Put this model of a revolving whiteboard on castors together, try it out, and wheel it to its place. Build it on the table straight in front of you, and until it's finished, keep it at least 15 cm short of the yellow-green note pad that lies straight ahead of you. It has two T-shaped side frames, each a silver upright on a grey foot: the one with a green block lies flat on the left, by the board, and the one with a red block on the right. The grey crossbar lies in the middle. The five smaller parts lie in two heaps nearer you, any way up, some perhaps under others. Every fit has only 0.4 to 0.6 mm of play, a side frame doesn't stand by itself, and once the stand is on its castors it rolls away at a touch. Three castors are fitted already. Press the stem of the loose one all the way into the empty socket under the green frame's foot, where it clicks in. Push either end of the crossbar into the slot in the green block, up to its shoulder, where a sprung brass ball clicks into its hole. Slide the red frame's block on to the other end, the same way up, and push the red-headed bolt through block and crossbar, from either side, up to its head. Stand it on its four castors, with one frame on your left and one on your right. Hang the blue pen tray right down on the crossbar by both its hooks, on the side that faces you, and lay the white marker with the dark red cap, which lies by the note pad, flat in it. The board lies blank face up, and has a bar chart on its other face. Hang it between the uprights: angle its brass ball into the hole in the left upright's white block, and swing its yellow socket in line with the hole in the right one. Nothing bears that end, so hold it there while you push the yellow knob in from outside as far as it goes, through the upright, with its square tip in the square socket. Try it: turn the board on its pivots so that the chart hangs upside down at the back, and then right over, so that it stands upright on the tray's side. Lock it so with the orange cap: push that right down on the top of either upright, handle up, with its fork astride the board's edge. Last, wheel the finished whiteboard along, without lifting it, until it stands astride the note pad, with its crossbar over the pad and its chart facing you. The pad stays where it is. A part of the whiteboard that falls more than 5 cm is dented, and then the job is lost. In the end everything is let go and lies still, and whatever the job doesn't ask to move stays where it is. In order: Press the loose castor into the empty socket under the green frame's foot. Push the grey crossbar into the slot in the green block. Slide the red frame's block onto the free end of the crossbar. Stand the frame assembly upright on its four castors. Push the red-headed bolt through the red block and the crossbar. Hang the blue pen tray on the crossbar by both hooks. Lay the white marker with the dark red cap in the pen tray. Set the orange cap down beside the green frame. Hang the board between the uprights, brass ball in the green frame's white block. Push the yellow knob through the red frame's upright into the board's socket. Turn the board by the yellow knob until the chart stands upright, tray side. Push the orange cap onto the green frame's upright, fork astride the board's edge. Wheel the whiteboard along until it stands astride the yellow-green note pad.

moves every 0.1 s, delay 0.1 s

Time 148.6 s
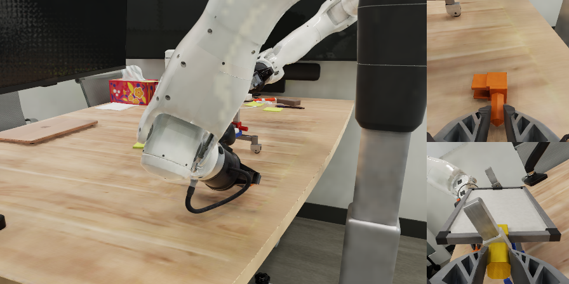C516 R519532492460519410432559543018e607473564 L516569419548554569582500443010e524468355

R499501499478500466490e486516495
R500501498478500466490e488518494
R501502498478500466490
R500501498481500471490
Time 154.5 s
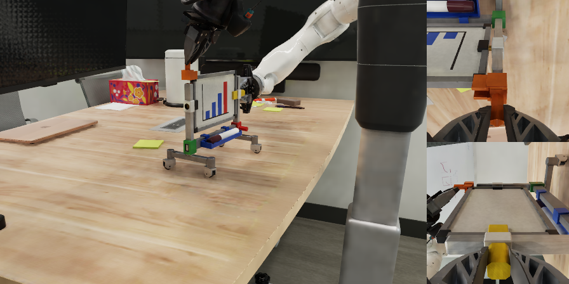C516 R519532492468499405501600499018e598481560 L486509441455585528447500415011e535454345

L501506500
L501507500
L501506500
L501506500
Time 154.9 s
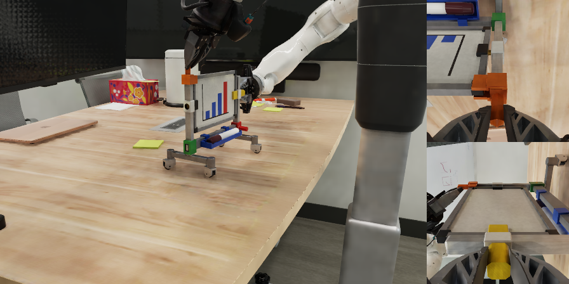C516 R519532492468499405501600499018e598481560 L487511441455585528447500416011e535455345

L501507500
L501506500
L501506500
L501507500
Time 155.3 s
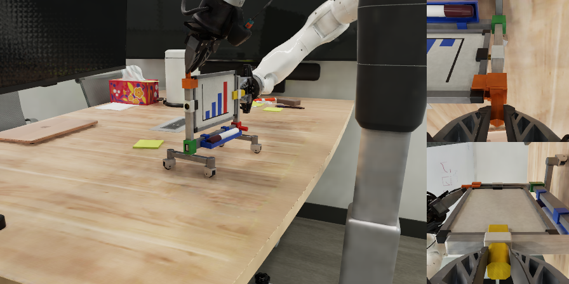C516 R519532492468499405501600499018e598481560 L486513441455585528447500416011e534455345

L501506500
L501504500
L500504500
L500503500
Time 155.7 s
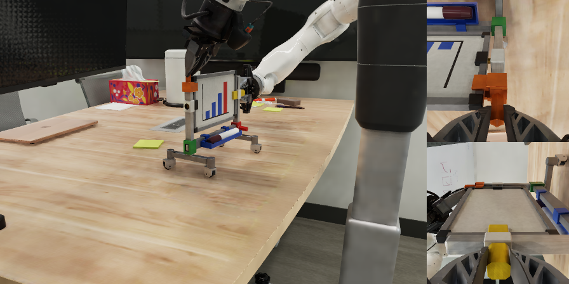C516 R519532492468499405501600499018e598481560 L486515441455585528446500416011e534455345

L501502499
L501502499
L501502499
L501502499
L501502499
L501502499
L501502499
R500500499 L501502499
R500500498 L501502499
R498500497 L501502499
R497500496 L501502499
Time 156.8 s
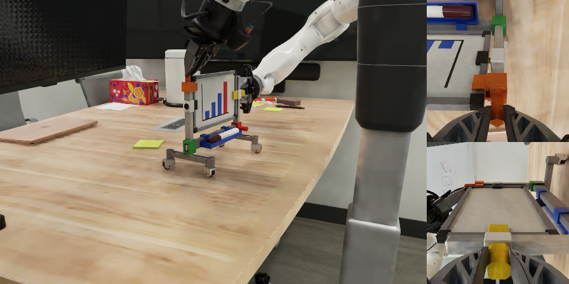C516 R519532492468499405502600499018e598481560 L486515441455584528446500416011e534456345

R497500496 L501502499
R498500496 L501502500
R499500497 L502502500
R499500498 L502502500
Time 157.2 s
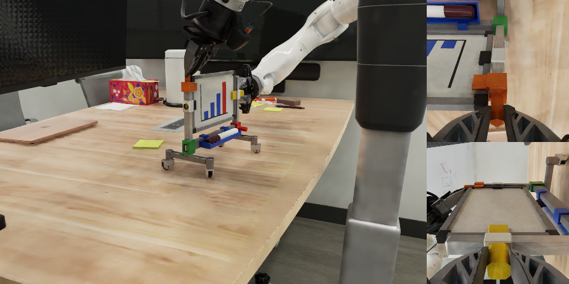C516 R518532491468499405502600499018e597481560 L486515441455584528447500415011e535456345

L502502500
L502502500
L502502500
R500500500 L502502500
L502502500
L502502500
L502502501
L502502501
L502502500
L502502500
L503502501
L503502501
L502502500
R500500500500500500514 L502502500500500499514
R500500500500500500514 L501501500500500500507
R500500500500500500511
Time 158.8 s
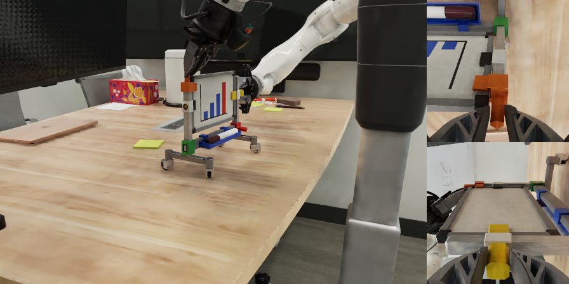C516 R518532490468499405501600499029e597481560 L487515441455585528447500415019e535456345

hold
R501500504 L500495499
R502500507 L501492499
R505501516 L501484498
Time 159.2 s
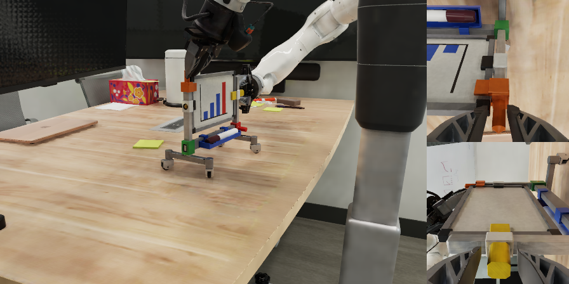C516 R519532491468499405501600498031e598481560 L487515440456585528447500415017e535456345

R508501523501501499500 L503478497
R508497519508503497500 L503489498499500499500
R507492512514504497500e524472512 L504504499498500497500
R506482502520505496500e534463513 L505528497496500494500
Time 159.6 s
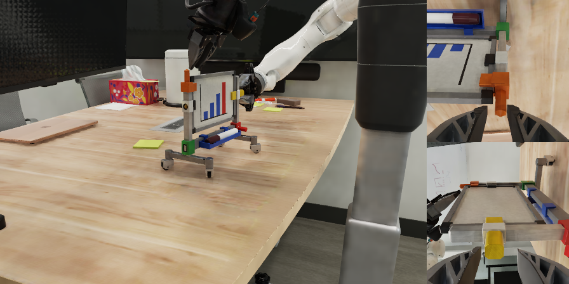C516 R522532496466510406505600509031e604475563 L490511440458587527446500416017e535455345

R504478495526506495500 L507547496495500492500
R504475490528507496500 L511557494494499491500
R504479490529507497500 L513558491494499491500
R506483488528507497500 L514555489494500491500
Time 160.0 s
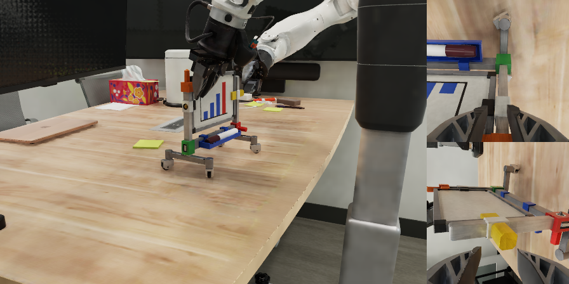C516 R524528493461549422517587546031e614464566 L493532438468593520447500415017e531456348

R505485487528508497500 L514552486493500492500
R505490485527508497500 L512542487494500495500e493513506
R506494483527506498500 L511534489495500496500e496513504
R507501480527505497500 L507522492497499497500
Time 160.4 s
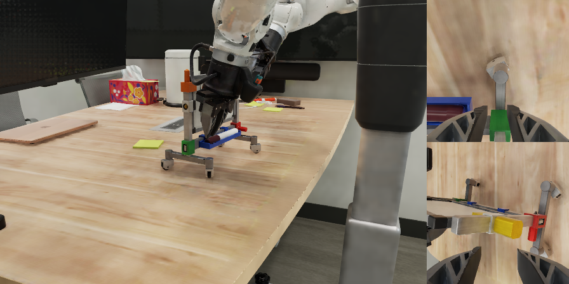C516 R526526489456578456531560574031e611458565 L499550432476596512447498415017e528459351

R507506479527506497500e435493490 L503513495
R508517478527505498500e421499480 L500505498
R511529475525504497500
R511542476523503496500
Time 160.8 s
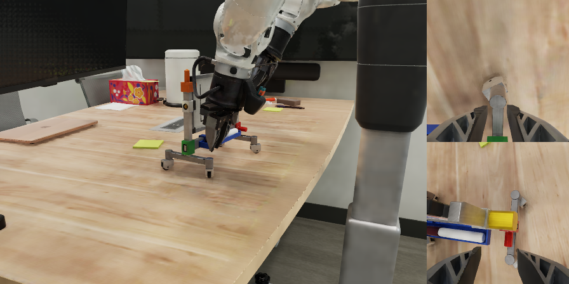C516 R528532485455589497545526585031e585456557 L500554431478597511447497415017e527461351

R508549478521502497500
R508546482517501498500
R507538484514501498500e452506443
R505526489510501499500e467498456
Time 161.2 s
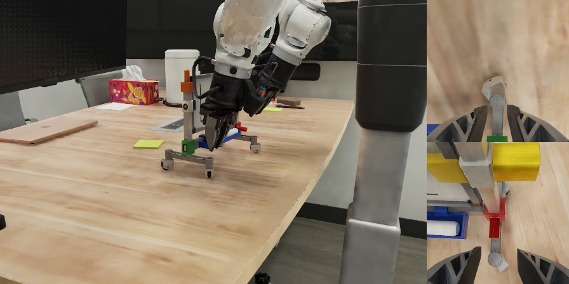C516 R530550480459588523552502586031e560459539 L500554431477597511447497415017e527461351

R501514493507499500500
R500506498503499500500
R501502500e497496494
Re498495496
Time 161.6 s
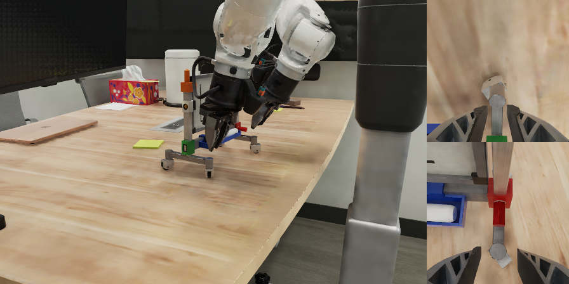C516 R530553478458587527551498586031e553459529 L500554431477597511447497415017e527461351

hold
hold
hold
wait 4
R499505500 L500505501500501499517
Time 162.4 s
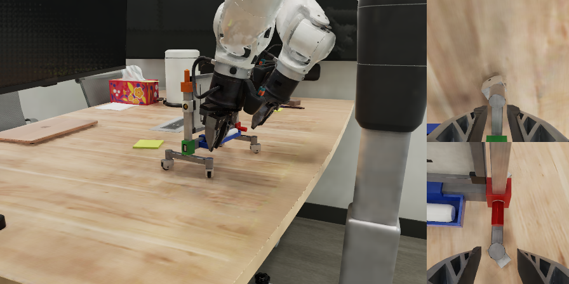C516 R530553478458587527551498586031e553458529 L500554431477597511447497415017e527461351

R498510500 L499510501500501499517
R497517501500502500500 L499517500500501500509
R497523502e494506489 L499522501
R497520502e495502490 L500519500
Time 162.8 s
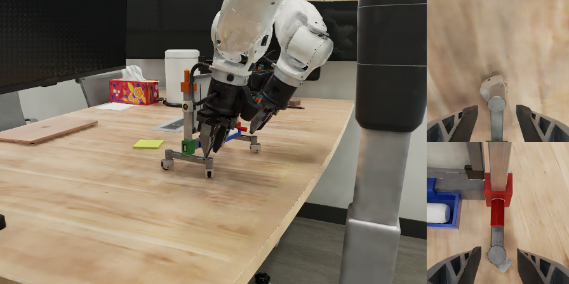C516 R530560479459587528552498585031e552460528 L498559432477596512446498416033e525462353

R495511503 L500514500
R496506502 L501509500
R498505501 L502506500
R499502500 L501503500
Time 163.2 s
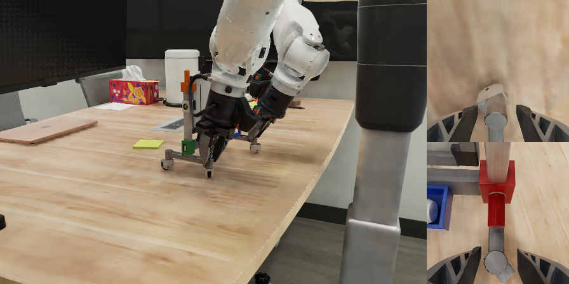C516 R528563480458587528552497585031e552461526 L498563432477597512446498416033e524463355

hold
hold
hold
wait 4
R500501500500501500470 L501500500500500500466
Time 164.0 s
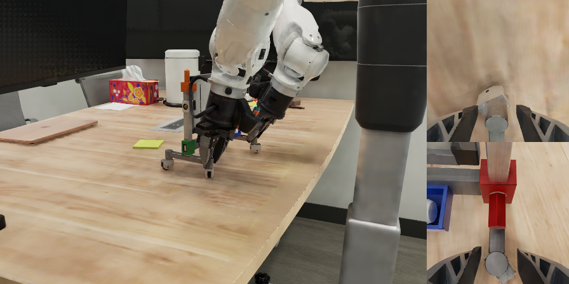C516 R528563480458587528552498585031e552461526 L498563432477597512446498416033e523463355

R500500500500501500470 L501500500500500500466
R500500500500501500484 L500500500500500500481
R500500500500500500484 L500500500500500500483
R500500500500500500484 L500500500500500500483
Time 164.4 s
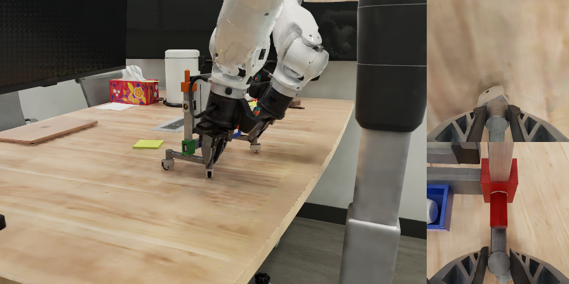C516 R528563480459587528553498585018e552461526 L498563432477597512446498416018e523463355

L500500500500500500483
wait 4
R498500502 L499500502
R496500504 L497501503
R490500510500499500490 L493501508500499499490
R485501514500498500490 L491501512500498499490
R479501521500497500490 L486501516500497500490
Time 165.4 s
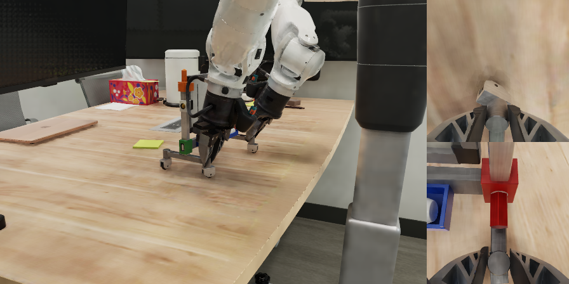C516 R525563483458587527551498586018e553460529 L495563435477597511448498415018e520463359

R476501525500497500490 L484501520500497500490
R475500529501497500490 L483501523500497500490
R474500530501497500490 L482501524500497500490
R473500530500497500490 L482501524500497499490
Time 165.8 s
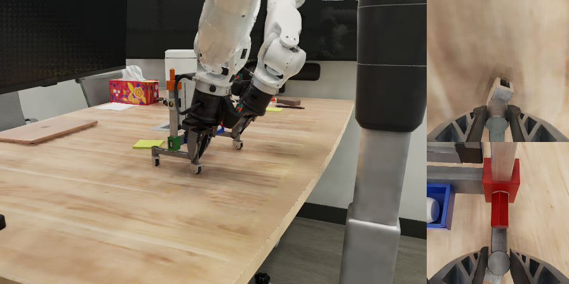C516 R514563493457587525546497589018e557458535 L487563444477597510453498412018e514464367

R473501530500497501490e514501519 L481501524500496499490
R473501529500497501490e513504517 L480500523500496500490
R473501527499498500490 L480500522500497500490
R472501525500498500490 L477501521500497500490e493509522
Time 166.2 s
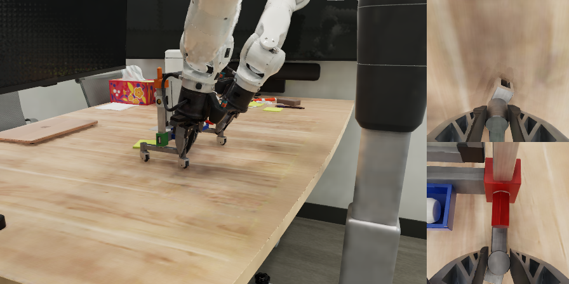C516 R502563504455586523541497591018e561457541 L479563453477597509457498410018e510465377

R472500524500498500490 L476501520e494510521
R472500521 L475501518500498500490
R471500520e501509502 L473500517
R471500518500499500490e500512500 L472500515
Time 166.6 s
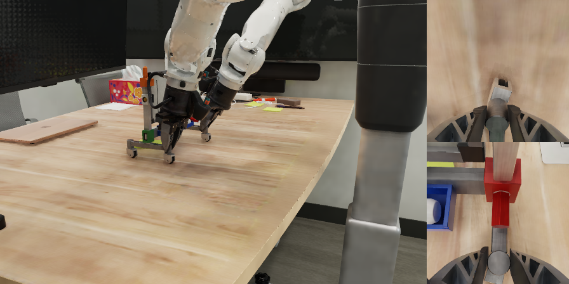C516 R491563512455587522539497592018e562458542 L468563461476597508459498409018e507467386

R471501516 L472500514
R474501513 L475500512
R478500510 L477500509
R483500507 L482500507
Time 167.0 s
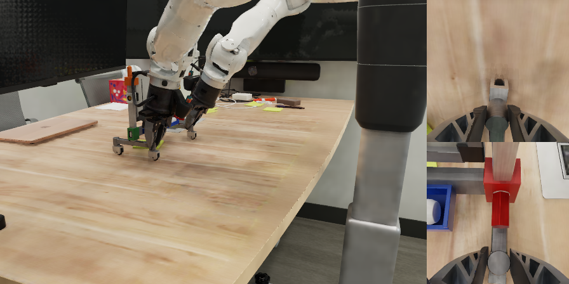C516 R480563518455587521538498592018e561461540 L458563466477597508459498409018e505468394

R486501506 L485500505
R490501504 L490500503
R494500502 L493500501
R498500501e501506501 L497500500
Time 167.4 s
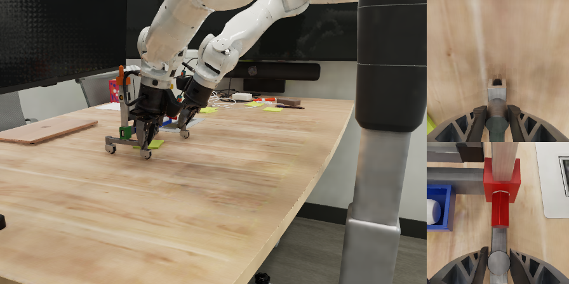C516 R476563519455587521538498592018e560462539 L454563468477597508459498409018e505469398

Re502505502
hold
hold
hold
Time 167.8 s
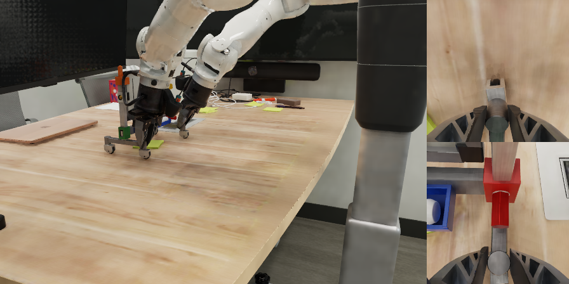C516 R476563519455587521538498592018e560463539 L454563468476597508460498409018e505469398

R500500500500500500516 L500500500500499500516
R500500500500500500516 L500501500500500500516
R500500500501500500512 L500500500500500500512
hold
R501497499 L501496500
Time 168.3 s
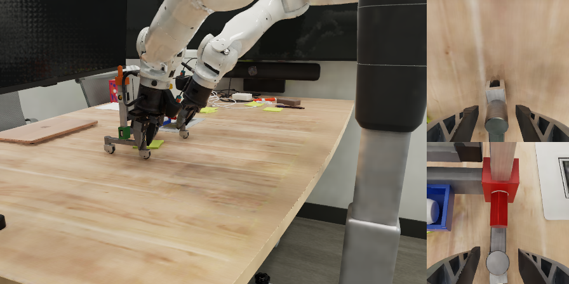C516 R476563520455587522538497592032e560463539 L454564467477597508460498408032e505469398

R503494498 L502492499
R507485497 L503481499
R509477497 L504472499
R510466497 L506460497
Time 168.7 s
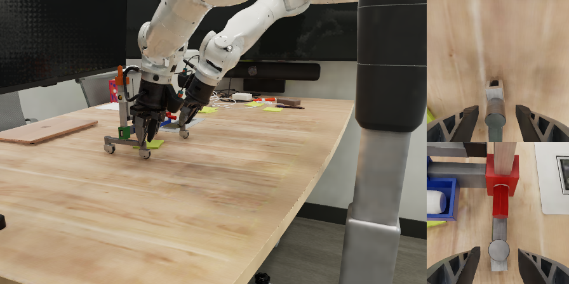C516 R479559518455587521538497593032e562459541 L456558466477597508460498408032e505465395

R511458498 L509452493
R510448500e520480518 L508451493
R511443502e522481519 L507454493
R510452503 L505467495
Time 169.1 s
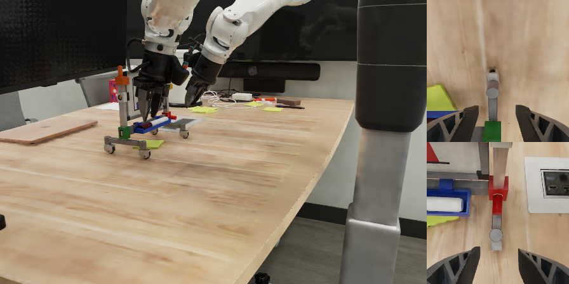C516 R484540516455587521538497593032e567452546 L460540463477597507460498408032e506458388

R508460503 L502478497
R505471502 L502490499e501501496
R502480502 L500496500e500503498
R501491502
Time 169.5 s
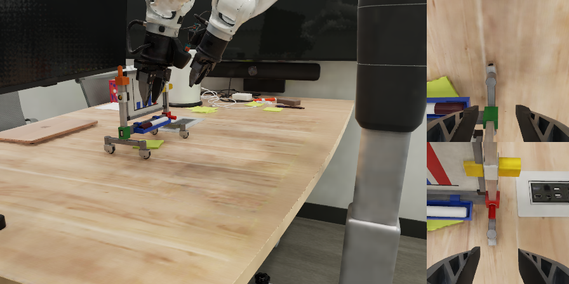C516 R487528517455587521538497592032e572446549 L460534462476597508460498408032e507456385

R500496501
hold
hold
hold
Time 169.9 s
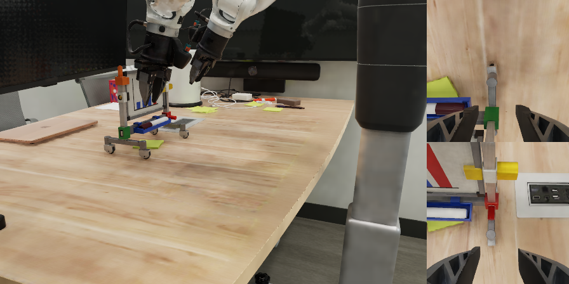C516 R487528517455586522538497592032e573446550 L460534462476597508460498408032e507456385

hold
hold
hold
hold
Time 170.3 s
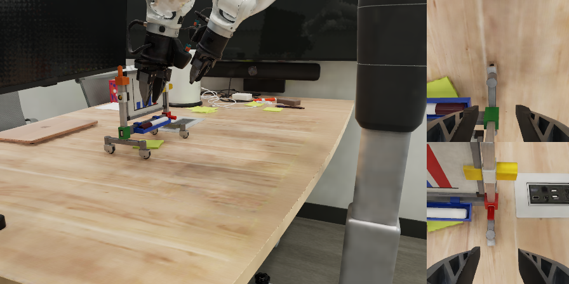C516 R487527517455586522538497592032e573446550 L460534462476597508460498408032e507456385

hold
hold
hold
hold
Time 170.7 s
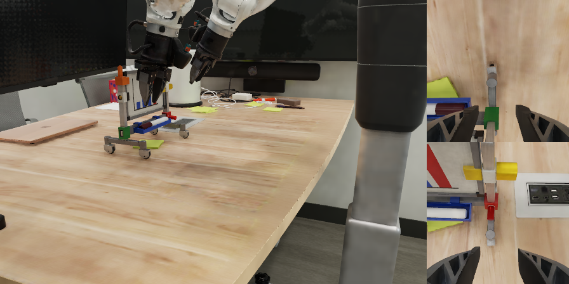C516 R487527517455586522538497592032e573446550 L460534462476597508460498408032e507456385

hold
hold
hold
hold
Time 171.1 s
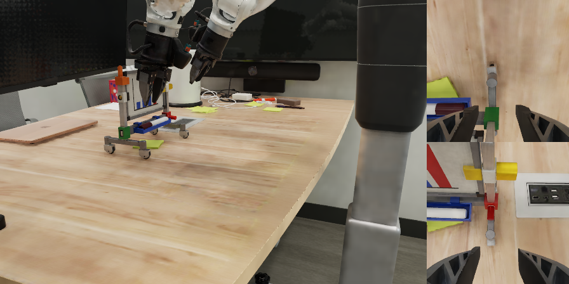C516 R487527517455586522538497592032e573446550 L460534462476597508460498408032e507456385

done
